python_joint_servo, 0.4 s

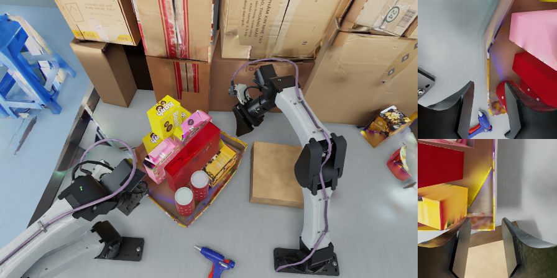R joints 19 128 122 -71 -33 -30, 403 -87 132, 0 58 -81, 80 -49 -35, 39. L joints -39 45 46 -71 -17 -92, 134 219 137, 44 2 -90, 74 -57 35, 41. Camera -98 15 901, 51 1 -86, 6 -100 3
right.servo_j([0.333, 2.231, 2.127, -1.236, -0.584, -0.529])
right.gripper.move(0.039)
left.servo_j([-0.689, 0.781, 0.807, -1.247, -0.296, -1.609])
left.gripper.move(0.041)

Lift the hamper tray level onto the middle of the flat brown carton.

right.servo_j([0.347, 2.198, 1.984, -1.113, -0.578, -0.514])
right.gripper.move(0.040)
left.servo_j([-0.735, 0.800, 0.694, -1.126, -0.308, -1.664])
